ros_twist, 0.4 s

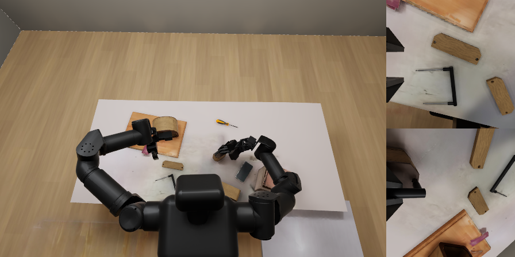R 394 -155 136, 3 71 -71, 71 48 51, 14. L 333 254 222, -34 -8 -94, -91 -21 35, 34. Camera 6 3 1375, 40 2 -92, 1 -100 -2

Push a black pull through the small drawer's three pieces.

right_twist: {linear: {x: 0.000, y: 0.000, z: -0.022}, angular: {x: 0.00, y: 0.00, z: 0.00}}
right_gripper: {position: 0.000}
left_twist: {linear: {x: 0.000, y: 0.000, z: 0.000}, angular: {x: 0.00, y: 0.00, z: 0.00}}
left_gripper: {position: 0.033}
